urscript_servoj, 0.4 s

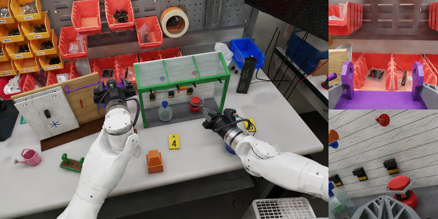R joints -15 -23 -14 -99 101 -24 -1, 613 -182 84, 90 42 -10, 37 -86 -35, 0. L joints 53 -74 -62 -101 -43 39 52, 681 172 211, 97 17 -15, 17 -99 0, 77. Camera -8 10 774, 69 -3 -73, -8 -100 -3
servoj([-0.2674, -0.3966, -0.2491, -1.7336, 1.7546, -0.4194, -0.0249]) # right
rq_move(255) # right
servoj([0.9244, -1.2828, -1.0812, -1.7670, -0.7583, 0.6840, 0.9029]) # left
rq_move(19) # left

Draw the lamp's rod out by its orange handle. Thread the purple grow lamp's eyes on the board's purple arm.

servoj([-0.2415, -0.4036, -0.3075, -1.7809, 1.5110, -0.4204, -0.2698]) # right
servoj([0.9126, -1.2676, -1.0645, -1.7644, -0.7849, 0.6718, 0.9189]) # left
rq_move(143) # left
